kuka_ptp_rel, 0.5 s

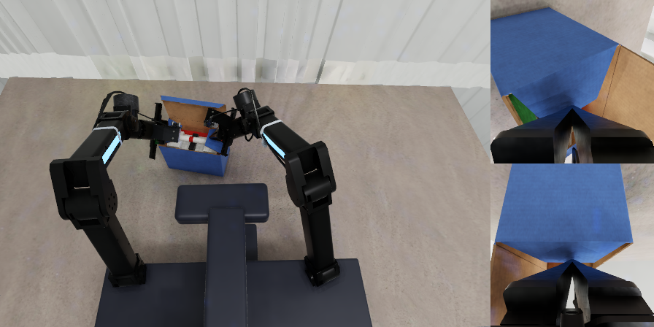R joints 22 123 96 -29 -40 -43, 437 55 171, 15 75 -65, -98 20 -1, 0. L joints 2 110 81 -34 34 106, 456 186 172, 42 -53 -74, 80 -18 57, 0. Camera -97 -32 945, 49 -2 -87, -2 -100 1

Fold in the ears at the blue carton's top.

R: PTP_REL {A1 -1.56, A2 -3.05, A3 3.28, A4 -7.46, A5 -1.10, A6 -1.54}
L: PTP_REL {A1 -0.41, A2 -3.74, A3 2.86, A4 -4.54, A5 -0.49, A6 -0.80}
